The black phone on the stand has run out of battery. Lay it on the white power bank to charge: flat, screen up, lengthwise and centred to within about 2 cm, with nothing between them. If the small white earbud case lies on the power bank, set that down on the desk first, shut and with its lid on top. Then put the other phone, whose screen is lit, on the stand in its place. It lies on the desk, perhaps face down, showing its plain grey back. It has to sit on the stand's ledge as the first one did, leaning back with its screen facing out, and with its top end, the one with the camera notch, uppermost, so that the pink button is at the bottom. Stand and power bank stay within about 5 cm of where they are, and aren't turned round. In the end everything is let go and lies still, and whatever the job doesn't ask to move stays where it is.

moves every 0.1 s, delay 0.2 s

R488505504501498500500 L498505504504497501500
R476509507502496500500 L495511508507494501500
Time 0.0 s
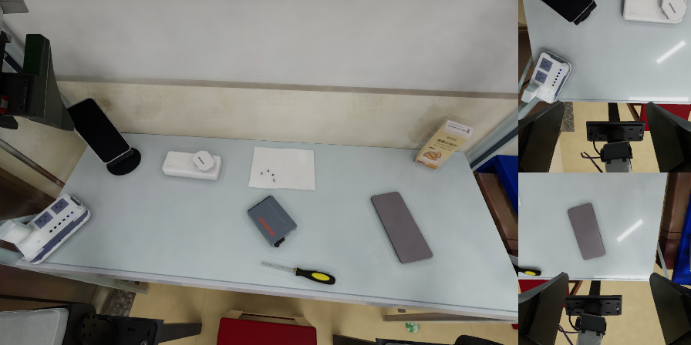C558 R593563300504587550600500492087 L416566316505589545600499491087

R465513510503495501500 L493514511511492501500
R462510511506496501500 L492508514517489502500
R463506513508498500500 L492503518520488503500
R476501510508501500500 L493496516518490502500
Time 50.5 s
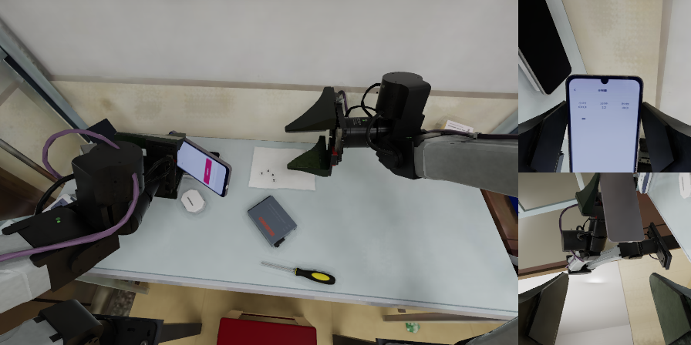C558 R511590319401511509509598482087 L455601327496539592524411539075

R533486476501500498500 L482491517501494514490
R534487474500500498500 L482492517500494516490
R539484473501501498500 L480491520500493518490
R532483475 L482492517501494514490
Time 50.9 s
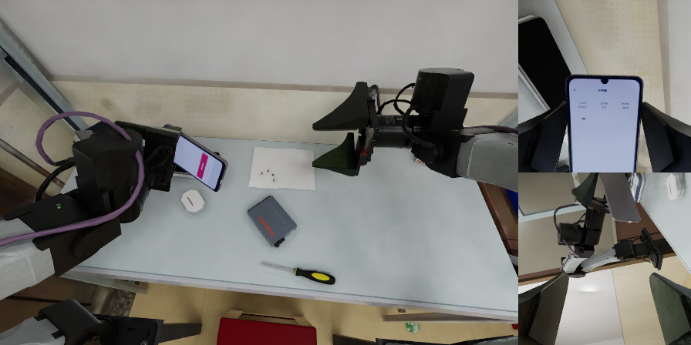C558 R522587318403515518512598486087 L451600331489539591535416540075

R531481474502499500500 L481492517501494515490
R531478474503499500500 L480492517500493516490
R536473472504501501500 L480489521501493517490
R529473474503500502500 L482489518502493513490
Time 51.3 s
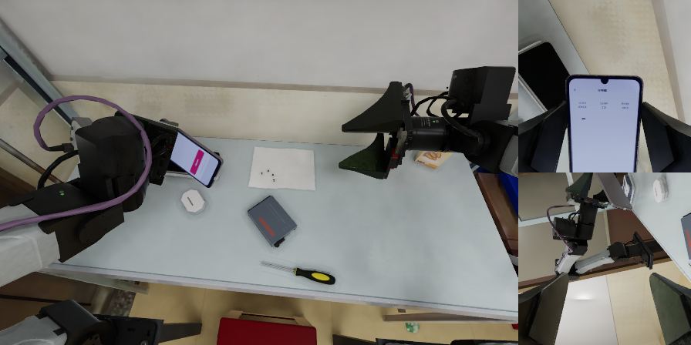C558 R534585316405519525517598488087 L447599334482539590546422543075

R527473472503500502500 L481490517501493514490
R527473471503500503500 L480489519502493516490
R532470471503501503500 L479486522502493518490
R523474473501500504500 L482487518503494513490
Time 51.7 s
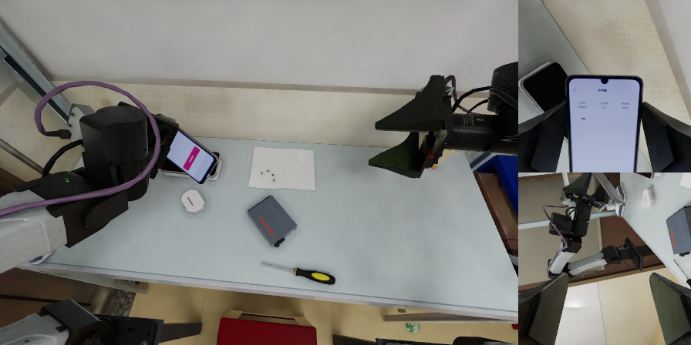C558 R546582314408523532522597493087 L444599337474537589556431545075

R515477474500499506500 L479484521504493516490
R512482475498499507500 L476482525504492520490
R507484479497499508500 L473480531504491524490
R503483483497499509500 L471479531504491526490
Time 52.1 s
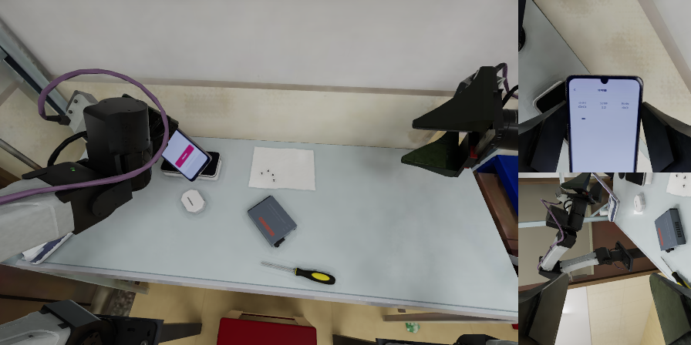C558 R557577311411525537527596499087 L440599341467535588566441548075

R495483485496498509500 L469478530504491527490
R493483487496499510500 L470477529504491526490
R493483489496499510500 L476479523504492520490
R493483490496499510500 L479479520504493518490
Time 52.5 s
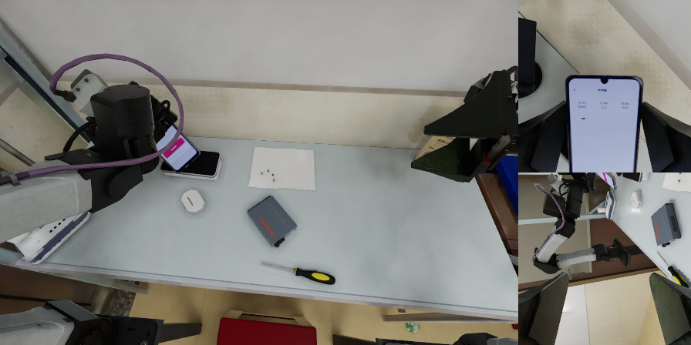C558 R560577309411526537528596500087 L433597348457527586576460551075

R494484490496500509500 L481480518505493516490
R495487492496500507500 L481482518505493514490
R496490494496500505500 L482485516504493512490
R497493495497500503500 L485486513504494509490
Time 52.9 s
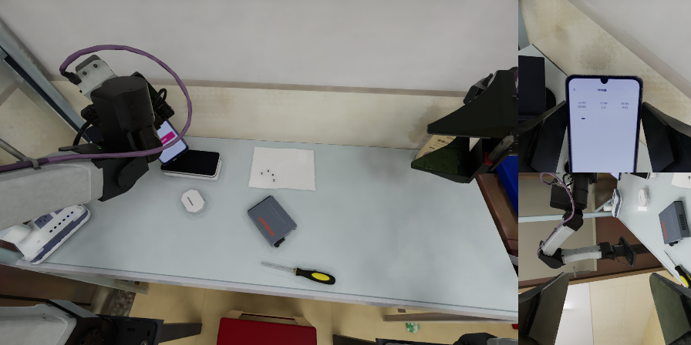C558 R559575308410522537523597499087 L429595353451518585581475552075

R499495497 L487485512505494508490
R499497498 L487487512504494508490
R499498499 L486489512504494508490
L486489512504494508490
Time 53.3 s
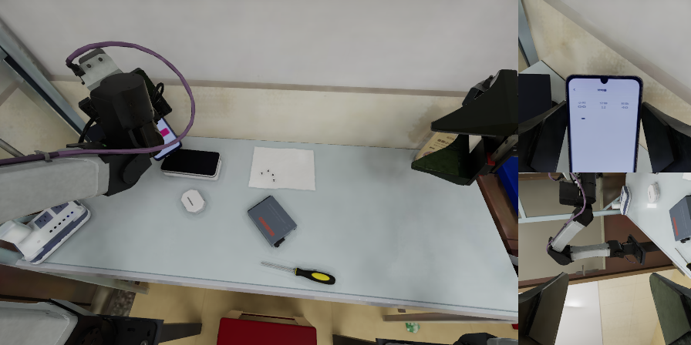C558 R558574307409519536519598496087 L426593356448514584583483553075

L488490510504494506490
L491490508504495504490
L492490506505495502490
L493492505505495501490
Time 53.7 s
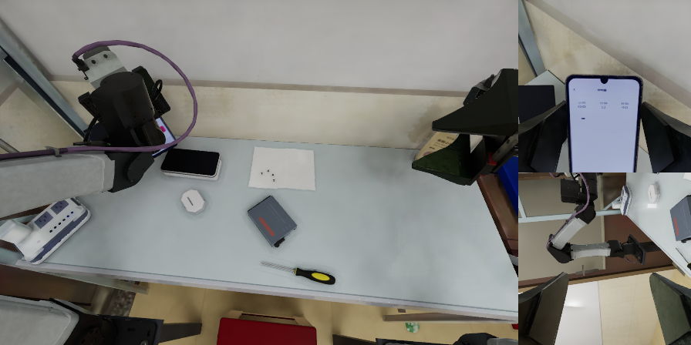C558 R558573306409519536519598496087 L425593358446510584583489555075

R501502501 L493493505504496500490
R501502501 L493495505504496500490
R501502501 L494496504503496500490
R501502501 L496497503502497500490
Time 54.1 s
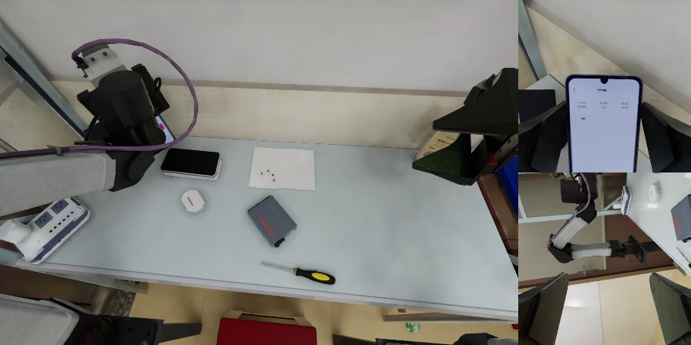C558 R558573306409519536519598496087 L424592358446508583583489555075

R501502501 L499497501
R501502501 L500498501
hold
R500502501
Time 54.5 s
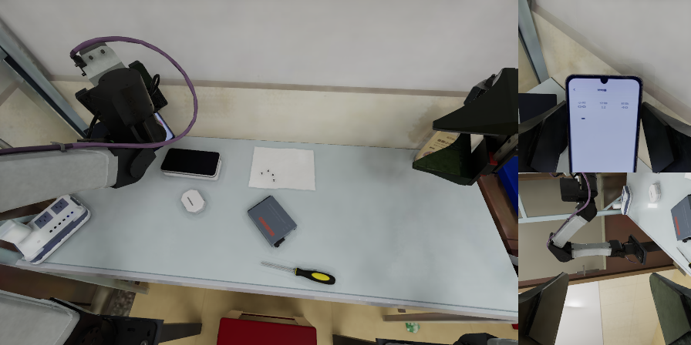C558 R558573306409519536519598496087 L423591359443506582581488558075

R500502501
hold
hold
hold
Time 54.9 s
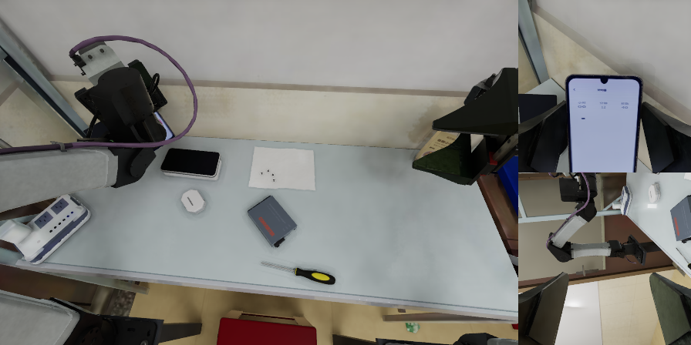C558 R558573306409519536519598497087 L423590359442506582581488558075

hold
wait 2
L491502499
L481502498
L468503497
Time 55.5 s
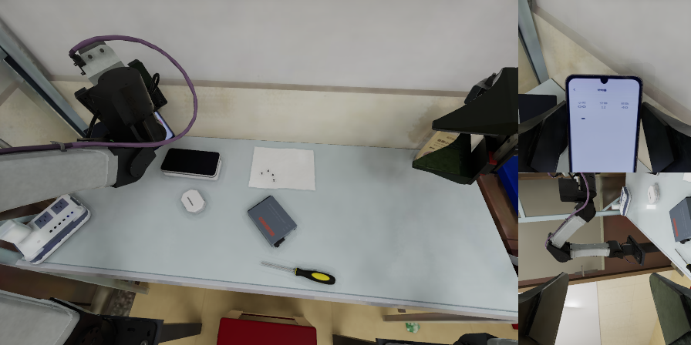C558 R558573307409519536520598497087 L423590359442506582581488558075

L461503496
L472503494500504500490
L474499493501506500490
L475493493503507499490
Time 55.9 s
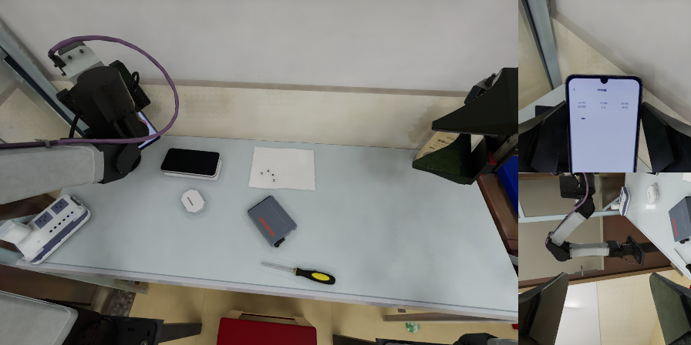C558 R558573307409520536520598497087 L410592360438508578578489562075

L478489494504506499490
L478488494504505499490
L483490495504506500490
L485492495504507500490
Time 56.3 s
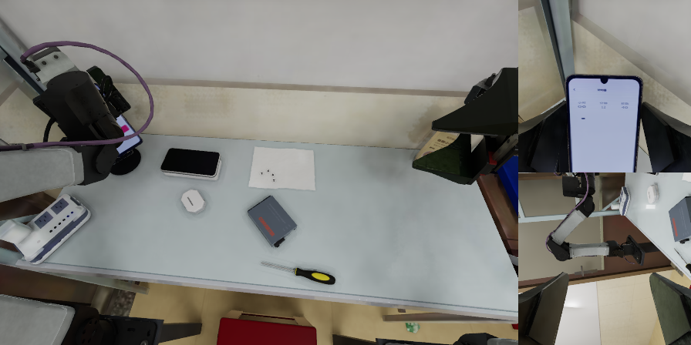C558 R558573307409520536520598497087 L400594359438510578578490562075

L487492494504506500490
L492492496504506500490
L496491497505505500490
L498492498505505501490
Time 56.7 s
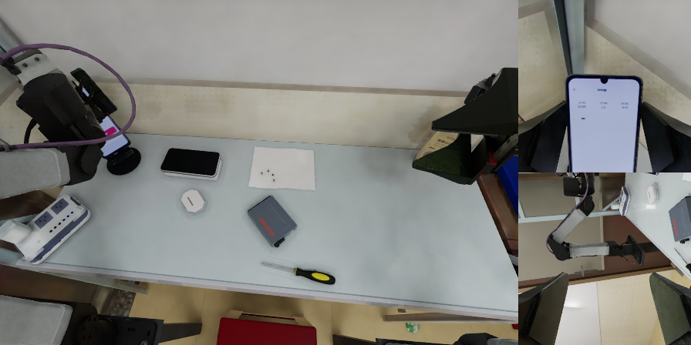C558 R558573307409520536520598497087 L392595359440511579578489561075

L498494498504504501490
L499496497504504501490
L501500498503503500490
L502504499503503500490
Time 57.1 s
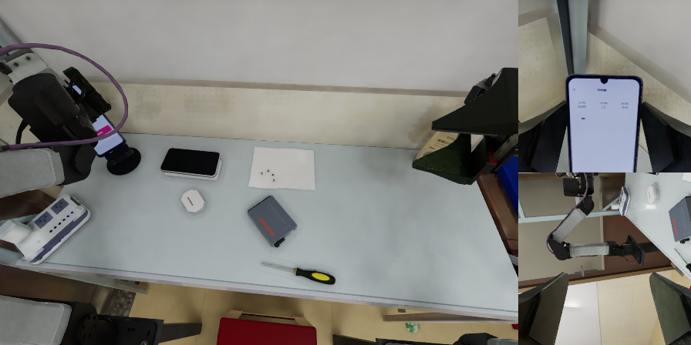C558 R558573307409520536520598497087 L390594359441509580579488560075

L503506500502503500490
L503507499501503500490
L503507498501503500490
L503504497501503500490
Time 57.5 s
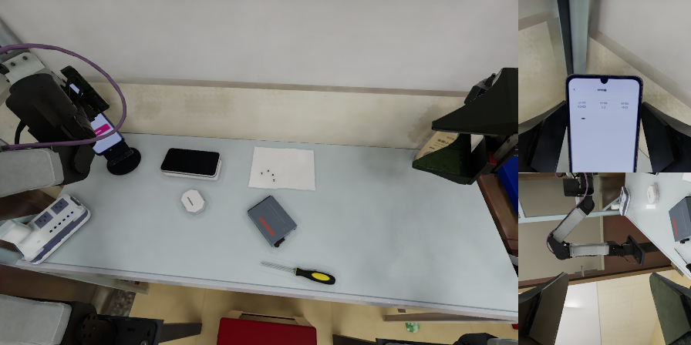C558 R558573307409520536520598497087 L389594360441508580579487559075

L503504497
L503505497
L503504498
L502500499
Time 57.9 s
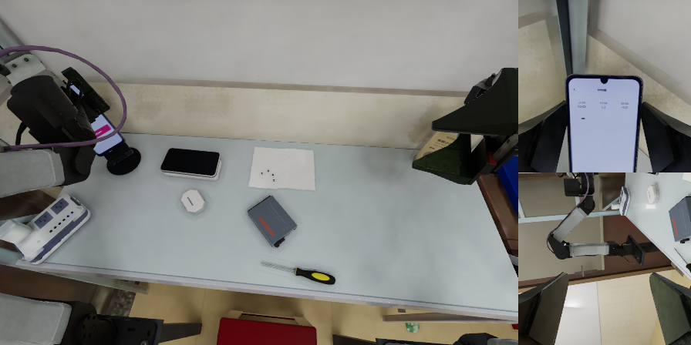C558 R558573307409520536520598497087 L389595360442508581580487559075

L501498500
hold
hold
hold
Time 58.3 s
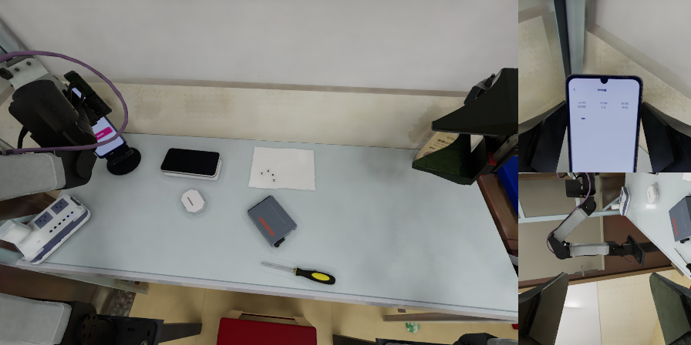C558 R558573307409520536520598497087 L390595359443507582581487557075

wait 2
L500502500
L499504500
L499506501
L499509502
L500509503
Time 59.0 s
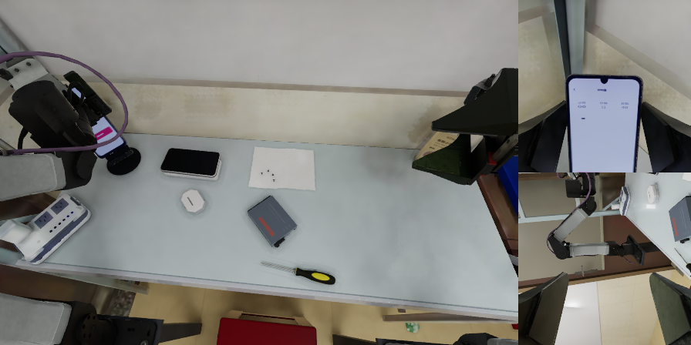C558 R558573307409520536520598497087 L390595359443507582581487557075

L501511502
L501510501
L502510500
L503510499
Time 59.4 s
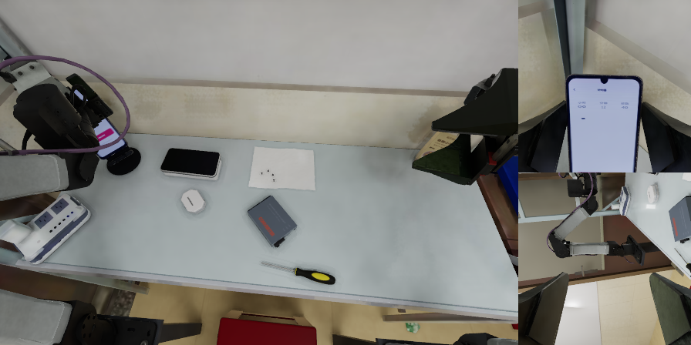C558 R558573307409520536520598497087 L390597359443507582581487557075

L504508499
L504507499
L504506500
L504506501
